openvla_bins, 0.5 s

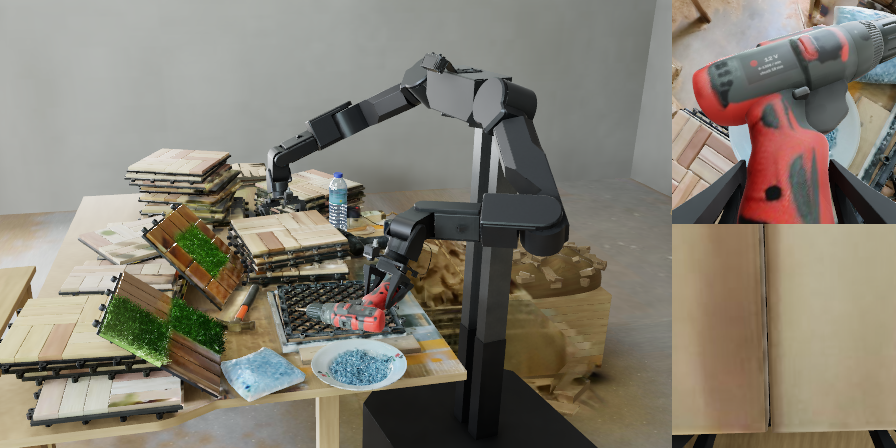R -170 2 2333, 12 99 0, -94 11 -34, 99. L 94 167 1559, -40 91 -8, -70 -25 66, 57. Camera 878, 0 -94 -34

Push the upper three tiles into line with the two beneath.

136 130 122 129 136 132 253 128 128 128 128 128 128 42
